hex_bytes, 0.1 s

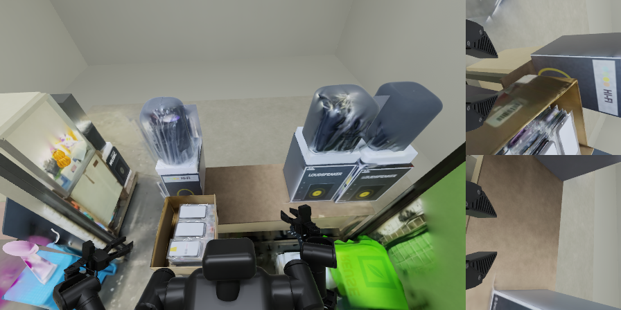R 267 1035 473, -28 61 74, 95 8 30, 47. L -581 1052 328, 39 58 71, 89 -6 -45, 50. Camera 1329, -2 75 66, 100 3 0

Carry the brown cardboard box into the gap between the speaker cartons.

82F79083782A7BD83BC2781F8387FC7FC7FC798B80
